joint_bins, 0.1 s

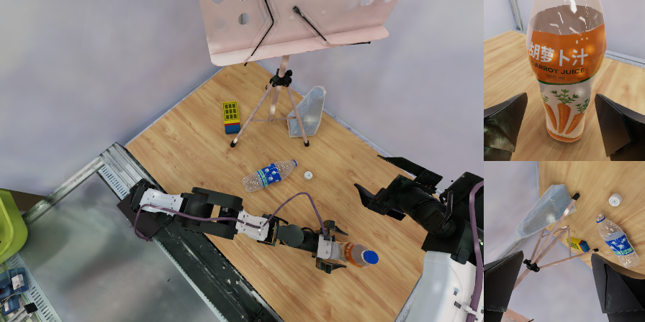R joints 7 114 116 -54 -20 85, 491 -157 247, 52 40 -75, -76 -18 -62, 85. L joints -61 144 84 66 -1 0, 325 -266 88, 50 -86 11, -87 -50 0, 85. Camera 151 -2 750, 24 23 -94, 69 -73 0

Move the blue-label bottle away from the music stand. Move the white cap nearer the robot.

128 128 128 128 128 128 254 131 105 111 107 127 125 255
